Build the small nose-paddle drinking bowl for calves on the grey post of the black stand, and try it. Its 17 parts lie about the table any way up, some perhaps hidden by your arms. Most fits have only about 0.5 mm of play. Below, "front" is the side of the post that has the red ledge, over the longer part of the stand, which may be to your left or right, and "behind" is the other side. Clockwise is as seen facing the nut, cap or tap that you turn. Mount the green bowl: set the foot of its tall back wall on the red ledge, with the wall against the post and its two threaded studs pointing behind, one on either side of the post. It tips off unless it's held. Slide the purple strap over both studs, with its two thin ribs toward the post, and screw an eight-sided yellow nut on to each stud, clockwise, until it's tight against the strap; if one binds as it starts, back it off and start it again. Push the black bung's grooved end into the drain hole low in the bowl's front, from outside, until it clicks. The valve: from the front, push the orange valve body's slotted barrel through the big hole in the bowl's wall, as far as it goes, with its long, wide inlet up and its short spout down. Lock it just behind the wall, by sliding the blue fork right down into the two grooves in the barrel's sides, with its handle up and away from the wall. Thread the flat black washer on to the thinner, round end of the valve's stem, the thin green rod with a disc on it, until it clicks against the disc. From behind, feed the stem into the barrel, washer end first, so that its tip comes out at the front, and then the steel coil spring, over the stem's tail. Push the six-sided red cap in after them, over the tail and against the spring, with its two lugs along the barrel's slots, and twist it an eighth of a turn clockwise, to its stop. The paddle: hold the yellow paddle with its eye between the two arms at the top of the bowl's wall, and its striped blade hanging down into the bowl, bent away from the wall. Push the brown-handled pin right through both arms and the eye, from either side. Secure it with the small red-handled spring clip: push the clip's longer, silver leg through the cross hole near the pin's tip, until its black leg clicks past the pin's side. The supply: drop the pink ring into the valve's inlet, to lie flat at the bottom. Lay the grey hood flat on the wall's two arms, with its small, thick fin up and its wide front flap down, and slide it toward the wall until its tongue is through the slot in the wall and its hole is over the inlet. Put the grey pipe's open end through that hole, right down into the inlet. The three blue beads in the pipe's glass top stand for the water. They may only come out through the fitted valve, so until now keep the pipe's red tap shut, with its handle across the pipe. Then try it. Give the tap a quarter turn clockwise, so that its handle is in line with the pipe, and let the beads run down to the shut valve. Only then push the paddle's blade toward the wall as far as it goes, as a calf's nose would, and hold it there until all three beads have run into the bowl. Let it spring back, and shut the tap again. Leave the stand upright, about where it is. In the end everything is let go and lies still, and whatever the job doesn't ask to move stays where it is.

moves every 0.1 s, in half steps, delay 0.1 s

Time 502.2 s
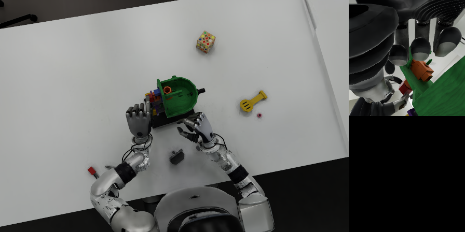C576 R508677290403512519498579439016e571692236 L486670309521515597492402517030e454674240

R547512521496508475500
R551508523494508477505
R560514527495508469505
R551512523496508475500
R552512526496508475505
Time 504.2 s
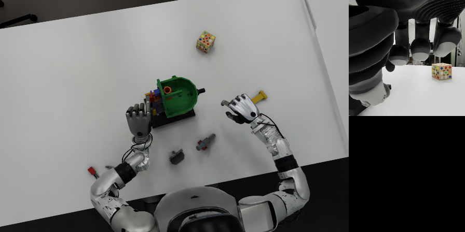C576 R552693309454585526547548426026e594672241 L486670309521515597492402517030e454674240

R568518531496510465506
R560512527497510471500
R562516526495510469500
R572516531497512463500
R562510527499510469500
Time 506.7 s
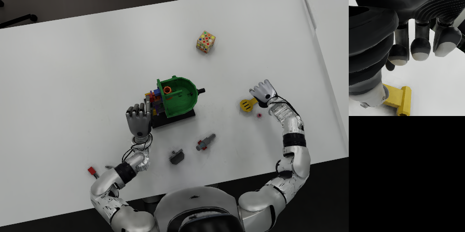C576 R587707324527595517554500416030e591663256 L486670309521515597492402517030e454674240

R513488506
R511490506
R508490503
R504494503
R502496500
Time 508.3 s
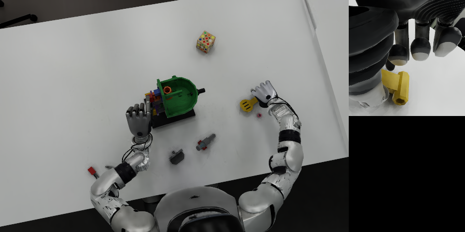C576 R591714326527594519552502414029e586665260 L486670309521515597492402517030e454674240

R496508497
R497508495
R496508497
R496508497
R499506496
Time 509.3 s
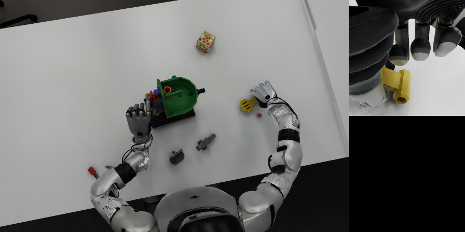C576 R591714326528594518553501415028e586665261 L486670309521515597492402517030e454674240

R498502498500500500483
R500500500500500500491
R500500500500500502491
R502500498500500502491
R500484500
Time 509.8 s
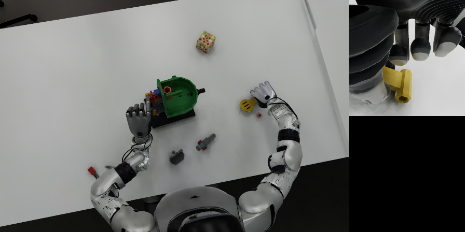C576 R591715326527594518553501415021e586665261 L486670309521515597492402517030e454674240

R500468500
R498442502
R494418509506500503490
R492436511506500503490
R490464508505500505490
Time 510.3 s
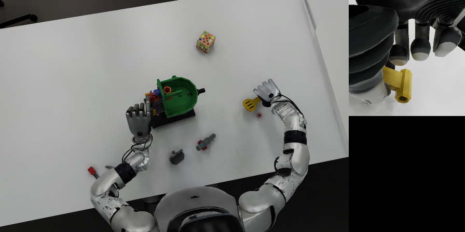C576 R591707325530594516553498415021e589662258 L486670309521515597492402517030e454674240

R497482508505500505490
R499484508508500503490
R501484508506502503490
R503484509506502503490
R501488508
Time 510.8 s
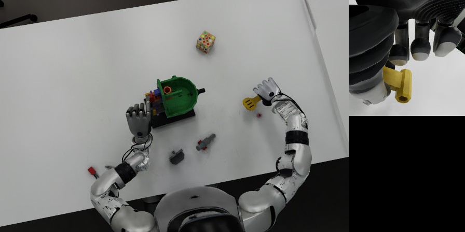C576 R590705325528594516553499415021e590661258 L486670309521515597492402517030e454674240

R501494504
R502496502
hold
hold
hold
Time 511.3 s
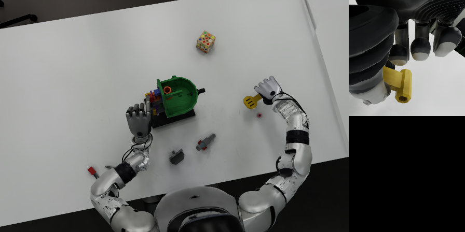C576 R591704326527595518553500415021e590661258 L486670309521515597492402517030e454674240

hold
L489500496
L479500492
R476488488500494500490 L475500491
R452476475498488500490 L477500492
R426464470500482502490 L479500492
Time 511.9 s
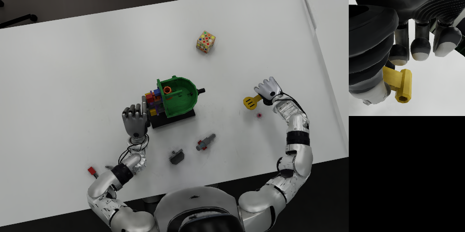C576 R590703324528595517554499416021e591661257 L483669308520515597492402517030e452673239

R438468483502486502490 L485502493
R440468481500486502490 L504500480496504497500
R440468475498486502490 L518496467494508497500
R429466467498482502490 L528496458492510497500
R447474476500486502490 L524498468494508499500
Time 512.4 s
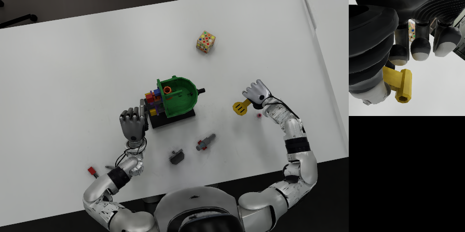C576 R576697319526595518564498423021e594661252 L483668304524516596491402519030e450672236

R447474478500486502490 L537496464492510499500
R441472475498486502490 L548492458490514498500
R430466469497484504490 L560490448488518498500
R447474478497488504490 L544492459492512499500e501508492
R445474478497486504490 L546488460492514499495e503508496
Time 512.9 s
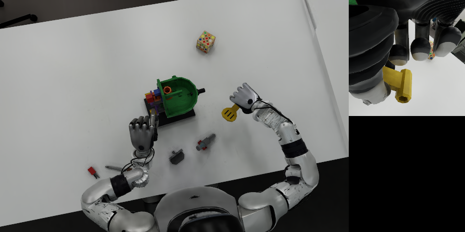C576 R563690313523595520572497431021e594660252 L492666296533521592491404526030e449671235

R437474476498484502490 L552484459490518498495
R426472468496480501490 L562480450487522496500
R445482476496486501490 L546486461491516496500
R446484474496486501490 L535488464489518496500
R438482473494484501490 L531488465487520496500
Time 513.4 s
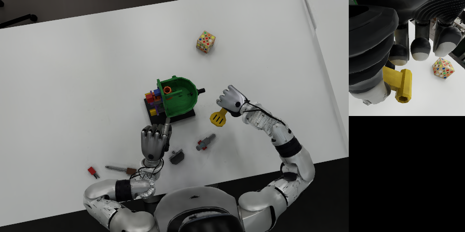C576 R551684309519596521580497440021e592661255 L502662288545526585493406533030e450672237

R424476468494480501490 L536482460485524495500
R447486476494486501490 L526488468489518496500
R448488474494486501490 L510488469489518496494
R440486471494484501490 L498488467489520496494
R424478468496480501490 L495474462494526497500
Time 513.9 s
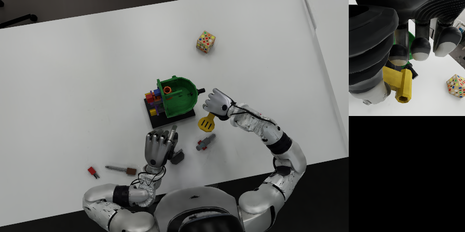C576 R538679304516597521586497450021e587661261 L507661282557535574493412547026e450673232

R448488474496486499490 L501464474504522501500
R448490474494486499490 L483472470502522500500e513510415
R440488471494484499490 L464486463496522499500
R424482468494478501490 L451496455489526496500
R447490476494486499490 L466488465493522493500
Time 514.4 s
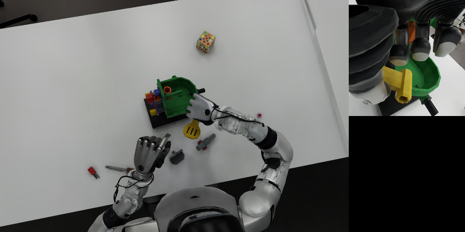C576 R524674298512597521592497462021e579661268 L501659275567538563499415552024e451677207

R450494475494486499490 L459490468494518489500
R442492471494484499490 L445498466492516488500
R429486467494480501490 L436506462489518492500
R447492476494486499490 L450496471496514491500e502462466
R457496480494490499490 L473490483499508494500e505490483
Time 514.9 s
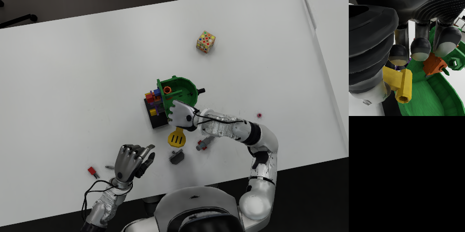C576 R511670292509598520597496475021e569660273 L490659268576540552504418557024e445661196

R461498481496490499490 L489494492499502494500
R461496481498490500490 L496502497
R468498484498492500490 L498504500495500495500
R474498487498494500490 L498504498494500497500
R477500490 L498504498494500497500
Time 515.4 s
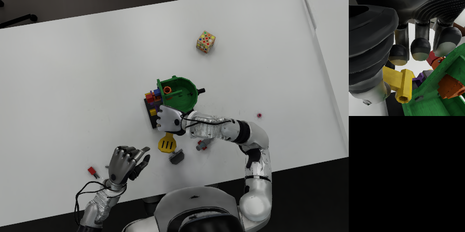C576 R503669289507598518598496482021e563659276 L488658266577538551504417556024e446660195

R479500492498496500490 L500504498
R481500493500496498490
R481498493500496498490
R481498491500494500490
R485500493
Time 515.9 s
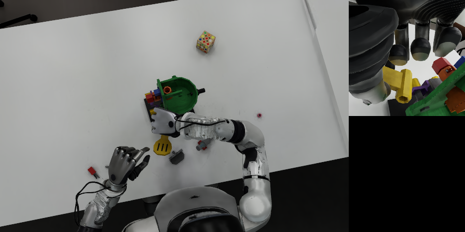C576 R499668287507598517599495485021e559658276 L488658266578538550503418557024e446660194

R491500496
R492500497
R494500499
R494500497
R494500497
R496500497
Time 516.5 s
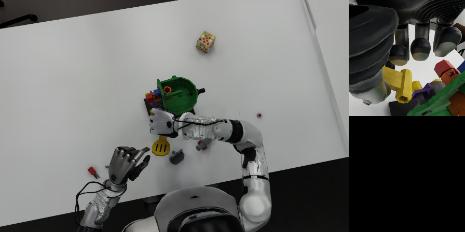C576 R498668286507598517599496486021e558658276 L488658266578538550503418557024e446660194

hold
hold
hold
L509506506
L518508511
L522510512
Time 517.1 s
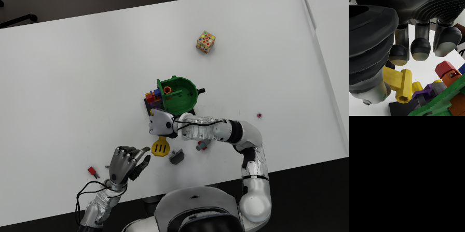C576 R498668286507598517599496487021e558658276 L489659267578538550503418558024e446660195

L519510509
L515510507
L513508506
L513506508
L515506509
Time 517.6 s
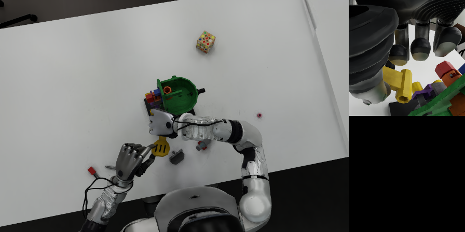C576 R498668286507598517599496487021e558658276 L492660269578538549503419558024e446664198

L513504506
L509504504502500500489
L504500501502500500489
hold
hold
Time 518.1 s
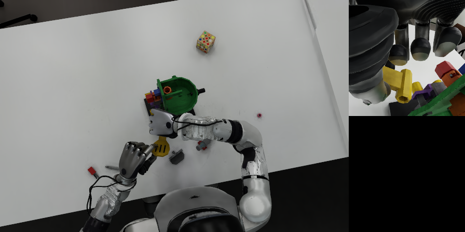C576 R498668286507598517599496487021e558658276 L494662270578538549502419558013e446666199

hold
hold
L502498500502500500488
L500498500502500500488
hold
hold
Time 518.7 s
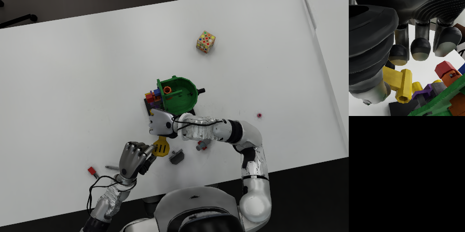C576 R498668286507598517599496486021e558658276 L494661270578538550503419558005e446666199

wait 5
R500500500500500500514
R500500500500500500514
R500500500500500500507
hold
hold
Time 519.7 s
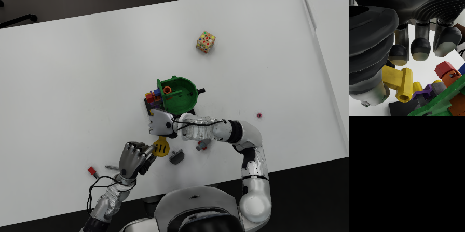C576 R498668286507598517599496487027e558658276 L494661270578537550503418557005e446666199

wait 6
R498486498
R497472495
R497462493
R499462492
R501476494
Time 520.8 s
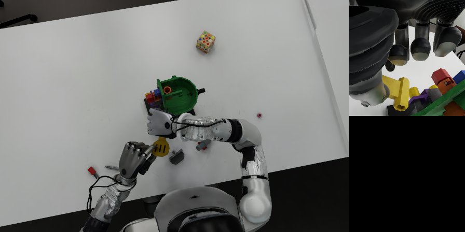C576 R497664285507598519599496487027e557655277 L494661270578538550503418557005e446666199

R501490496
R500498500
hold
R505494495486496512500 L496500479490508488498
R510492490475492524500 L493500458482516476498
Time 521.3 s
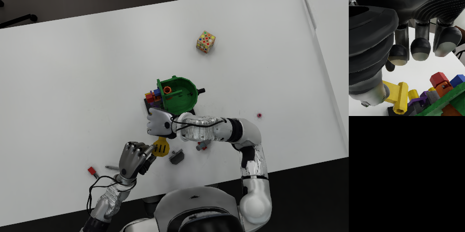C576 R497662285506598517599496487027e556654277 L494662269578538549503419558005e446665199

R515490486468490531500 L489494447477522467498
R517488487468490533500 L489486449480524464498
R515486486468490533500 L488482453480524464498
R515486486467490535500 L490482455480522464498
R515486484467488535500 L491480460478522464498
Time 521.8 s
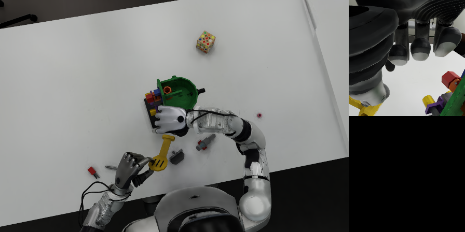C576 R500660282484599494598515491027e562661275 L492661259592527530497430571005e446658194

R517488485467488535500 L490480464478522465498
R517488487467488535500 L492478468476522463498
R517486487467488535500 L491478470476522463498
R517486485468488533505 L492476474474522463498
R517486483467488535505 L492476478474522463498
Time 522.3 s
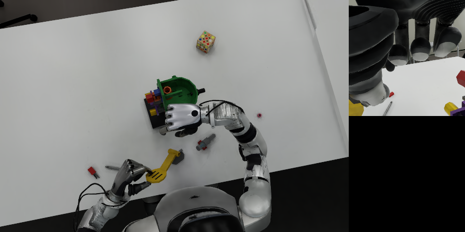C576 R504658280462587469592537491028e566669271 L491657251599507510496444583005e445652194

R517486483467488535500 L493476482474520463498
R517486485467488535500 L494478487474520463498
R515486484467488535500 L496478491474520463498
R515486482467488535500 L495478493472520462498
R517488483467488535500 L495480495472520462498
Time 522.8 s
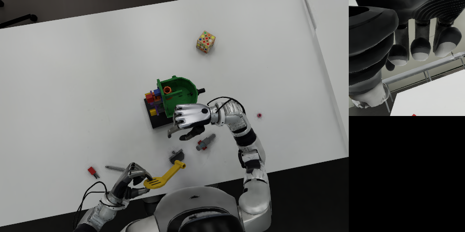C576 R507656277446565446581556485030e567676266 L491653248598483492500460592005e443648199

R517488483467488535500 L498480498472520462498
R517486483467488535500 L499482504472520464498
R517486483467488535500 L499484506470520464498
R517488483467488535500 L501488508470520466498
R517488483467488535500 L502492511470520464498
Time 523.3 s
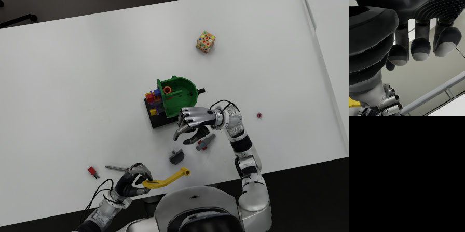C576 R510654274437534430567570474030e565683260 L491648248588456482508477597005e441649203

R517488483467488535500 L504494513470522464498
R517488483467488535500 L505496515470522464498
R517490483467486535500 L507498518470524466498
R518490481467486535500 L509502520472524466498
R511494486478490522500 L510506522472524466498
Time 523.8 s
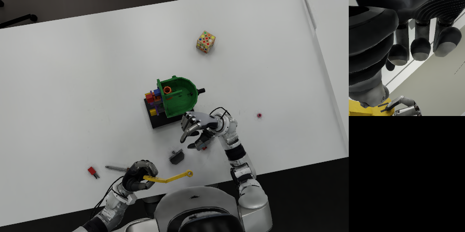C576 R514652271438499422550577460030e563688253 L492647251571432479521492597005e441655205

R504496489490492510500 L510510524472524466498
R500498490499494504500 L511514526472524466498
R498500489 L513518529472524466498
R498500489 L513526531471524468498
R497500491 L515530531471524468498
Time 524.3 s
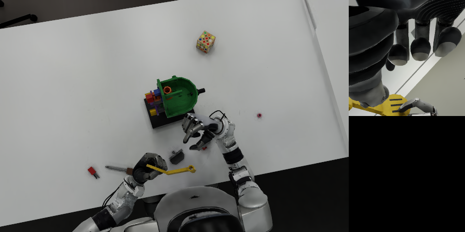C576 R515651271439490421545577456030e562690250 L495649257547414482538502593005e443665208

R499500494 L515534531473524471498
R499500496 L513534529474522473498
L510530524480516478498
L507526518485512483498
L506522513488510486498
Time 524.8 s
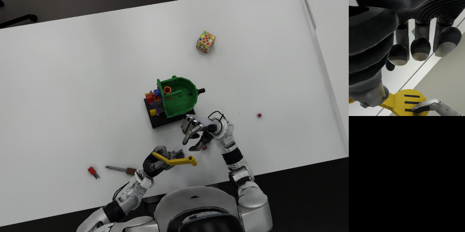C576 R515651270441489420546577456030e562690250 L498655263527404492552508585005e447674213

L506518511492508488498
L506514509492508490498
L504514509494508491498
L504514509494508491498
L504514509494508491498
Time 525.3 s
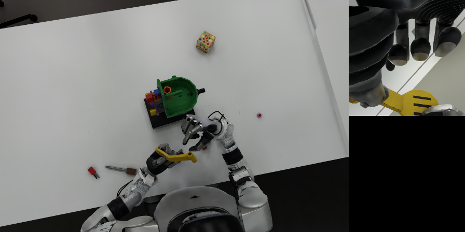C576 R515651270441489420546577456030e562690250 L499659266519402497557509582005e449677215

L503508505495504493498
Le507510493
Le507508493
hold
hold
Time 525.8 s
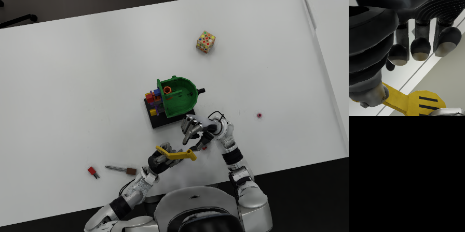C576 R515651270441489420546577456030e562690250 L499661267515401500559509580005e451679215

hold
hold
hold
hold
R494498489498500500500
R487498481
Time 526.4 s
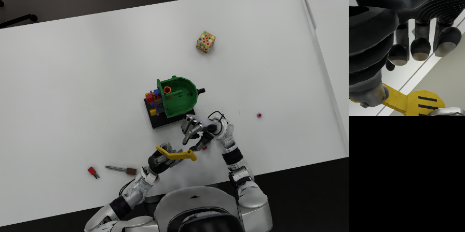C576 R515651270441489420545577456030e562690250 L499661267515401499559509580005e451679215

R484498479
R483498481498500498500
R485498483
R486500485
R488500488
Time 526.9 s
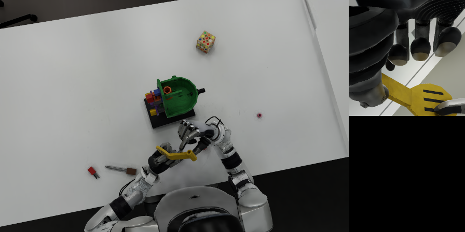C576 R512650266441487420545577454030e561691247 L499661267515401499559509580005e451679215

R488502488
R488500488
R490502490
R493502495500500498496
R496502497
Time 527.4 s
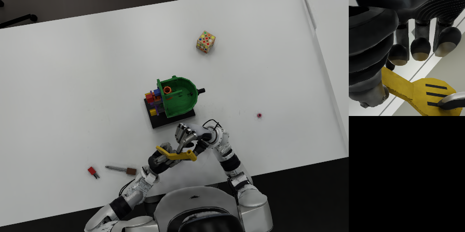C576 R510650264441487420545577454030e561692246 L499661267515401499559509580005e451679215

hold
hold
R496502499
hold
R498502500500500498480
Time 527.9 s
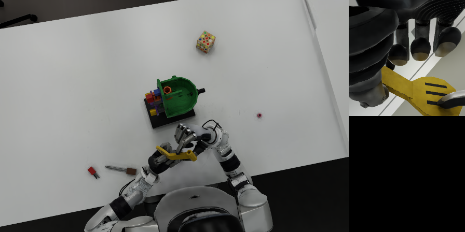C576 R510650263441487420545577454030e561692246 L499661267515401499559509580005e451679215

R500500500500500500480
R500500500500500500491
R500500500500500500491
R500500500500500500491
hold
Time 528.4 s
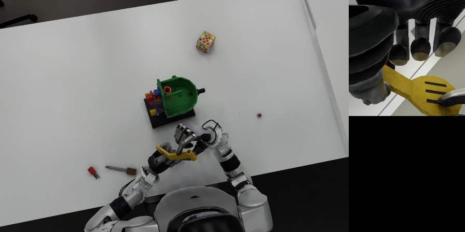C576 R510650263441488420546576455022e561692246 L499661267515401499559509580005e451679215

hold
hold
hold
L500500500500502500514
L500500500500502500514
L500500500500500500508
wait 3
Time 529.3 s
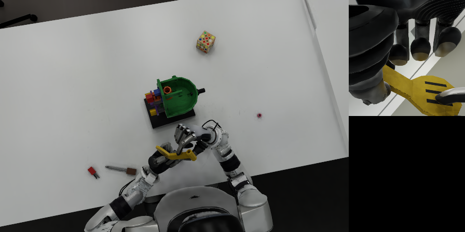C576 R510650263441488420546576455021e561692246 L499660267515401499560508580012e451679215

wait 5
L503510496
L505518495
L507522493
L505516493
L505514493
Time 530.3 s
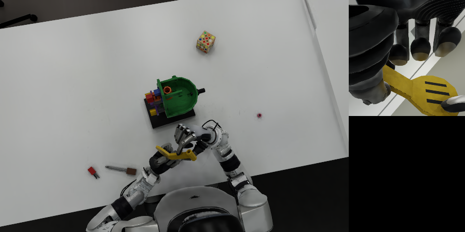C576 R510650263441488420546576455021e561692246 L500663266515401500559509580012e452680214

L505514493
L505518493e515514484
L505518493e517514483
L503514494
L503508496
